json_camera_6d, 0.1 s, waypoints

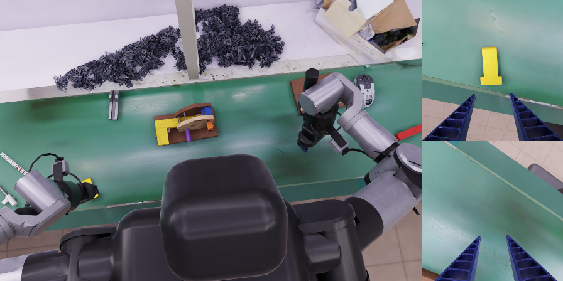R 329 21 1114, 17 55 82, -77 60 -24, 43. L -398 178 1072, -3 11 99, 93 -37 6, 56. Camera 1159, 0 -20 -98
{"right": {"position": [0.329, 0.021, 1.114], "rotation": [0.621, 0.585, -0.522, -0.765, 0.597, -0.242], "gripper": 0.043}, "left": {"position": [-0.398, 0.178, 1.072], "rotation": [-0.374, -0.923, 0.090, 0.927, -0.369, 0.064], "gripper": 0.056}}

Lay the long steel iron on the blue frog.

{"right": {"position": [0.439, 0.031, 1.113], "rotation": [0.627, 0.349, -0.697, -0.627, 0.757, -0.185], "gripper": 0.044}, "left": {"position": [-0.401, 0.179, 1.072], "rotation": [-0.384, -0.919, 0.088, 0.923, -0.380, 0.067], "gripper": 0.058}}
